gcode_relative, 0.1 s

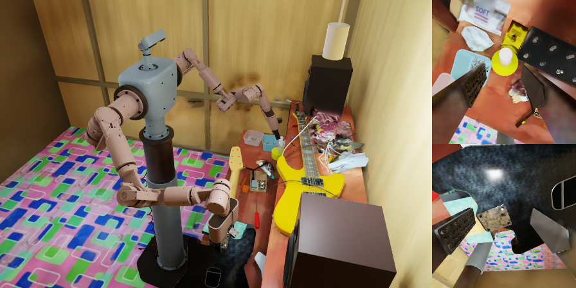R 533 -450 139, 0 13 -99, -26 -96 -12, 82. L 582 346 165, 33 19 -92, 49 -87 0, 52. Camera 781 -1244 1170, -28 78 -56, 94 34 0

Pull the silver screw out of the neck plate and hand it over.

T1 G91 G1 X0.0 Y0.5 Z-1.7 A0.0 B0.0 C0.0 S67.8
T2 G91 G1 X0.0 Y0.0 Z0.0 A0.0 B0.0 C0.0 S52.2
